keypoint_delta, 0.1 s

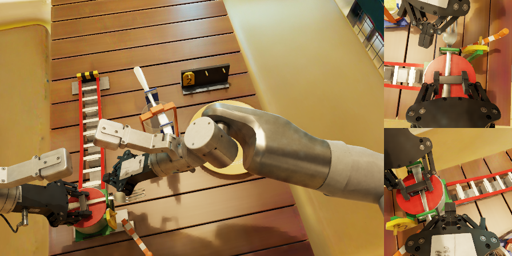R -169 640 247, -81 59 -1, 5 9 99, 0. L -218 643 194, 62 77 14, 30 -8 -95, 34. Camera 809, 0 87 50, 100 0 0

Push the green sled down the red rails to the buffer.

R497506499499500498499500498 L500500500490503532510497468
